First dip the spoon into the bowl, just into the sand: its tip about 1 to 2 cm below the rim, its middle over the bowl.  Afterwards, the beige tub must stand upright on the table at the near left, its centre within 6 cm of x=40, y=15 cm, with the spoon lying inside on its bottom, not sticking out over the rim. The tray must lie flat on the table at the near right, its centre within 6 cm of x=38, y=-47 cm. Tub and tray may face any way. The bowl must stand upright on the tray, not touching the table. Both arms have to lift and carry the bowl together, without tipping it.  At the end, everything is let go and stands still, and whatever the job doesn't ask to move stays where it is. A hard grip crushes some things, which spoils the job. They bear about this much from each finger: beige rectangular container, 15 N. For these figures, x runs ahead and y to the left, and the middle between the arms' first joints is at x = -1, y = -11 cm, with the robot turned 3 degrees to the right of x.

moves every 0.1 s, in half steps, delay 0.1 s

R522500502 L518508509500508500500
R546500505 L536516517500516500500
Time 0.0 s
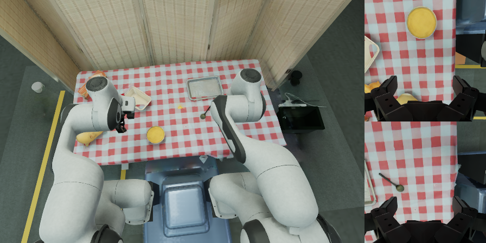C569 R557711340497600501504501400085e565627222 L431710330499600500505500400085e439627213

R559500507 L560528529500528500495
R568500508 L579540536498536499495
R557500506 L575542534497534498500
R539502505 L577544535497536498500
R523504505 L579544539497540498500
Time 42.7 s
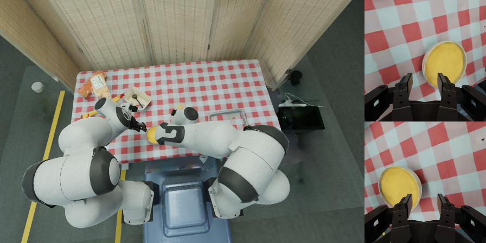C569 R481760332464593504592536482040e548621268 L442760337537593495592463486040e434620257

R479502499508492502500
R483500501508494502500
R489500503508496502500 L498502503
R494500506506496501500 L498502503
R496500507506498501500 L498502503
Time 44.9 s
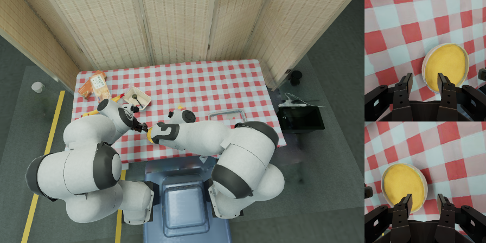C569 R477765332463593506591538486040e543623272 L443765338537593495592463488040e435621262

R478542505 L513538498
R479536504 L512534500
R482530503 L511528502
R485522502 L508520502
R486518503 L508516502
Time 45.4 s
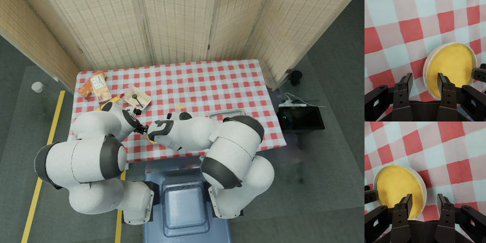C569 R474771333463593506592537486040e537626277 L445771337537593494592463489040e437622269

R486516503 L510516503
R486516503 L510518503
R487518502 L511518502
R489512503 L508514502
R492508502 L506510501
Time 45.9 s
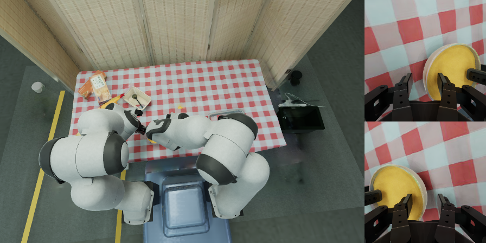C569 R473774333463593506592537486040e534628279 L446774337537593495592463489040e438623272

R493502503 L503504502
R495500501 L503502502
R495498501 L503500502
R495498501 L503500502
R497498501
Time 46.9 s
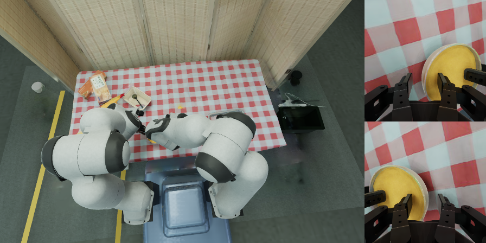C569 R472774333463593506592537486040e534628280 L447774337537593495592463486040e438623273

hold
hold
hold
hold
R498500499500500500460 L500500500498500499460
R498500499500500500460 L500500500498500499460
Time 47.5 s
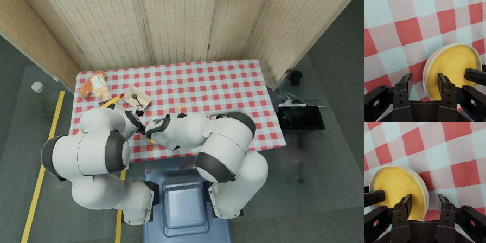C569 R472774333463593506592537486032e534628280 L446774337537593495592463486032e438623273

R498500499500500500464 L500500500498500499463
R498500499500500500473 L501500498498500499472
R500500500500500500483 L501500498498500499481
R500500500500500500491 L501498498498500499490
R499498502500500500491 L501498498498500499491
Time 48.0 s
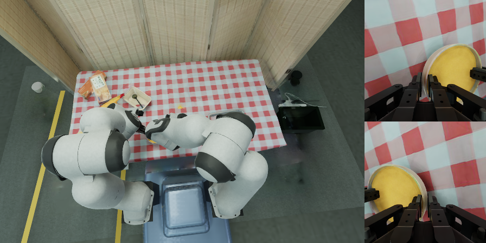C569 R472775333463593506592537486009e534628280 L446775337537593495592463486009e438623273

R499498502500500500491 L501498498498500499491
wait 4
R499482502 L501480498
R499464502 L501464498
R500444500 L503444499
R502426497 L505426496
R505422491 L510422492
R508426486 L512426488
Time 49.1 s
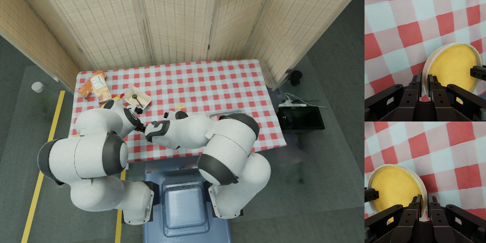C569 R471768335464593507592537487008e537626277 L445767339536593493592463485009e436622268

R510446483 L512446484
R510464480 L511464481
R508478479 L512478479
R507484481 L509486482
R505486484 L509486485
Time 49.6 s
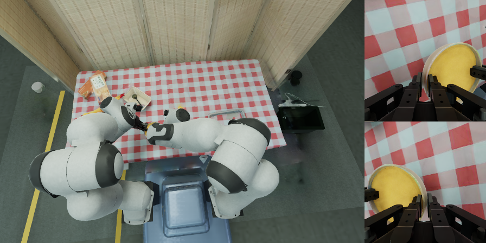C569 R472764335464593507592537488008e541624273 L446764339537593493592463485009e435620262

R505486484 L508486486
R503486488 L507486488
R503488490 L507488492
R501492494 L505492496
R501496498 L503496499
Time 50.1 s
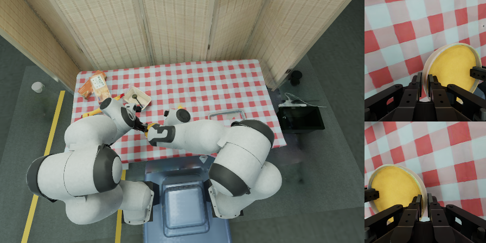C569 R472762333463593506592537487008e543623272 L446762337537593494592462487009e435620259

hold
R498502503 L501502503
R498504503 L501504503
R498504503 L501504503
R498504503 L501504503
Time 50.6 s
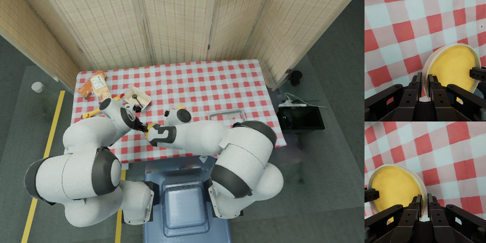C569 R473762333463593506592537486008e544623271 L447761337537593494592462487009e435620259

R498504503 L501504503
R498504503 L501504503
R498504503 L501504503
R498502503 L501504503
R517502510 L522504511
R538502518500502500492 L541504520502504501491
R560502525500504500492 L565504528
R578500529 L582502534500504500491
R587498530502502501492 L592502537
R592496530503502502492 L595502536498504496491
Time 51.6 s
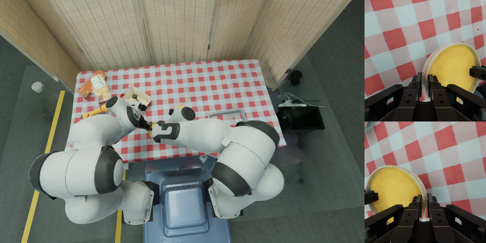C569 R481763337464593506591536482008e546622271 L455762341535593494592464484009e437620262

R590494529 L595500536498504496491
R589494526503502502492 L594502534498504496491
R588494528 L594502534498504496491
R589494526503500502492 L594502534499504495491
R589494526504500500492 L594502534499504495491
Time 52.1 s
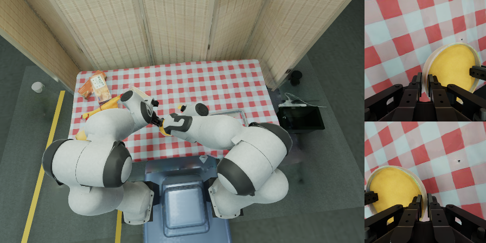C569 R496763342464593506591536478008e551621271 L471762347535593492591464480009e442622268

R589492526504500500492 L594502534
R589492526504500500492 L594502534498504496491
R590492524504500500492 L595502532
R591492523 L596502530498504496491
R591492523504500500492 L596502528
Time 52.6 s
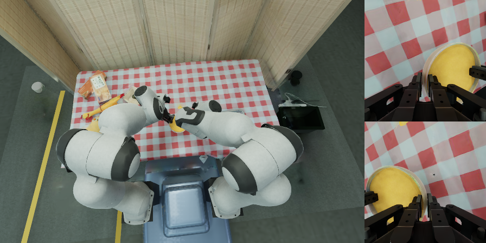C569 R511763346464593508590537475008e555621270 L486762353535593491591464477009e447624274

R591492520 L597502526498504496491
R592492518506500501492 L597502526
R593492517506500501492 L596502523499504497491
R591492516504500500492 L597502521499504497491
R590492513504500500492 L595504520498504496490
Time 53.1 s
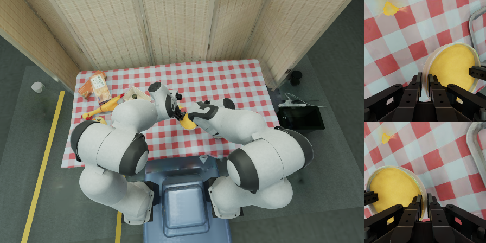C569 R527763350464593509589537472008e559620269 L502762357535593491590464475010e452627279

R590492513504500500492 L595504520497506498490
R590492510504502500492 L595502518498506499490
R591490508 L596502516498506499490
R590490506504500500492 L595502513498506499490
R588490505504500500492 L595504513498506499490
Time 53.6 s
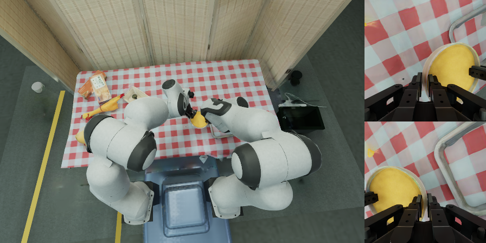C569 R543763352465593510588536469008e563620269 L518761360535593490589463472010e458630284

R590492503506500501492 L594504510498506499490
R588492502506500501492 L594504510497508498490
R588492502504500500492 L593504509497508498490
R588490502504500500492 L593504509497506498490
R588490502 L593504509496506500490
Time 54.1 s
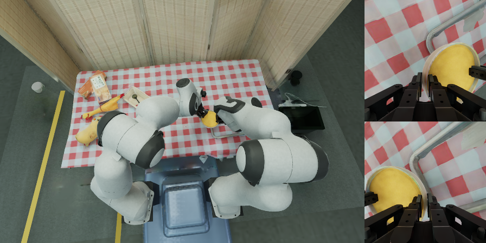C569 R561763352466593512586536465008e567620268 L536762361535593489587463468010e464635287

R587490504505500503492 L592504511496506500490
R587490504 L593504512496506500490
R587492504504500500492 L593506512496506500490
R587494506 L593508512496506500490
R587496506503498499492 L592512514496504500490
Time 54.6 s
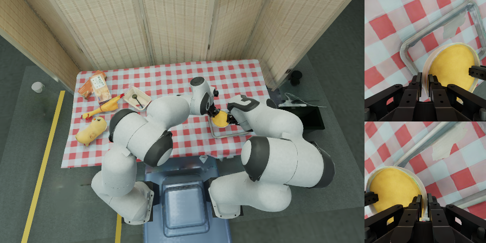C569 R576762352466593514585537462008e569620268 L551760361534593488586464465010e470639290

R583508506 L588524513496504500490
R575516508503496499492 L579532513
R554518507 L558534512
R533528508504494500492 L537544513
R515534509504494500492 L518548513
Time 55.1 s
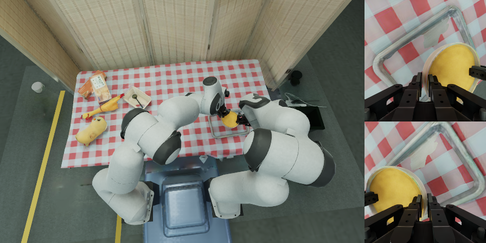C569 R589765351467593514584536460008e570622273 L564763361534593486585463463010e477645293

R505536510505494503492 L509550512
R503532511504492500492 L506548513
R502524513506492501492 L503538514
R501518514507492500492 L502534515
R498516515507492500492 L501532517
